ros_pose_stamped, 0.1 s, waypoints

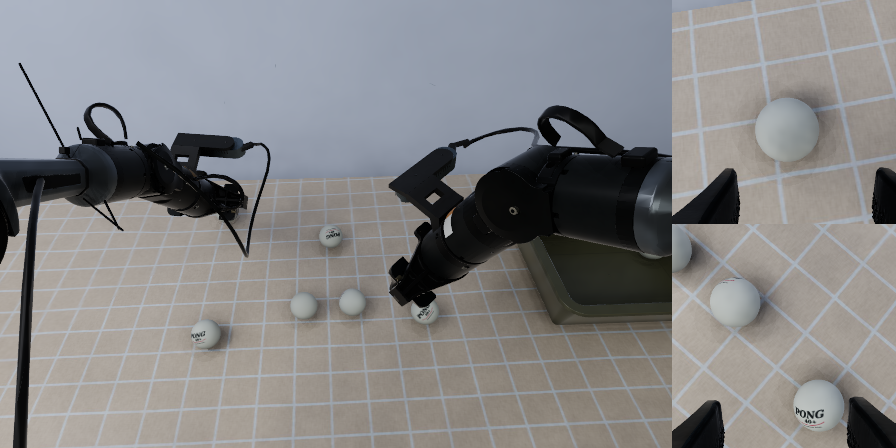R 318 -69 129, 33 24 -91, 68 -73 6, 57. L 510 226 76, 60 -9 -79, -15 -99 0, 56. Camera 8 26 537, 70 1 -71, -1 -100 -2
right_pose: {position: {x: 0.3184, y: -0.0686, z: 0.1289}, orientation: {x: -0.908, y: -0.362, z: -0.203, w: 0.049}}
right_gripper: {position: 0.0565}
left_pose: {position: {x: 0.5097, y: 0.2256, z: 0.0762}, orientation: {x: 0.944, y: -0.073, z: 0.319, w: 0.024}}
left_gripper: {position: 0.0561}

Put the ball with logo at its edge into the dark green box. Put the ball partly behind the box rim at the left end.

right_pose: {position: {x: 0.3232, y: -0.0299, z: 0.1094}, orientation: {x: -0.904, y: -0.373, z: -0.204, w: 0.039}}
right_gripper: {position: 0.0568}
left_pose: {position: {x: 0.5182, y: 0.2311, z: 0.0719}, orientation: {x: 0.945, y: -0.064, z: 0.320, w: 0.022}}
left_gripper: {position: 0.0569}
